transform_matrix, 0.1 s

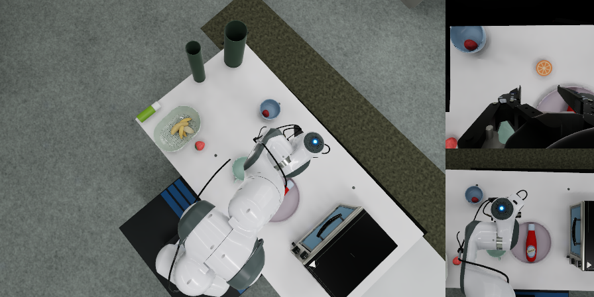R 559 76 138, 0 1 -100, 8 -100 -1, 76. Camera 261 168 1299, 8 10 -99, 77 -63 0
matrix: 0.997 0.076 -0.004 0.559 0.076 -0.997 0.008 0.076 -0.003 -0.009 -1.000 0.138; gripper: 0.076

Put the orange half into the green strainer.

matrix: 0.997 0.082 0.001 0.588 0.082 -0.997 -0.006 0.060 0.000 0.006 -1.000 0.125
